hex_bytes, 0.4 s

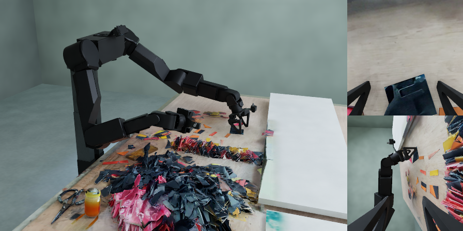R 91 654 1730, 66 26 71, -18 97 -19, 50. L 358 790 1977, 33 93 -19, -49 -1 -87, 99. Camera 812, 0 34 94, 100 0 0

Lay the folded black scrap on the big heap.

7FE7FF8058008008007EC78083D7C683980A781000
